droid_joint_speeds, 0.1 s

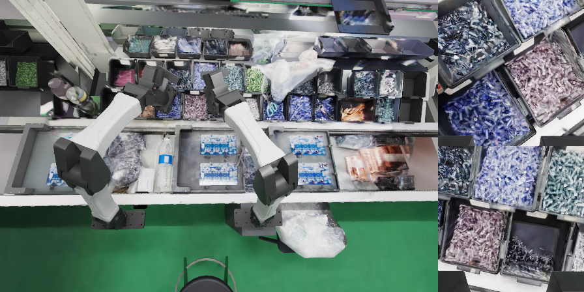R joints 25 108 95 -42 9 12, 422 -97 254, 58 11 -80, 19 -98 0, 24. L joints -22 115 98 -40 5 10, 440 96 217, 46 -28 -84, -54 -84 -1, 15. Camera 36 -67 956, 31 -6 -95, -1 -100 6

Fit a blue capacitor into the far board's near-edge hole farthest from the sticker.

[0.00, 0.00, 0.00, 0.00, 0.00, 0.00, 0.68, 0.19, 0.13, -0.11, 0.13, 0.50, 0.73, 0.80]
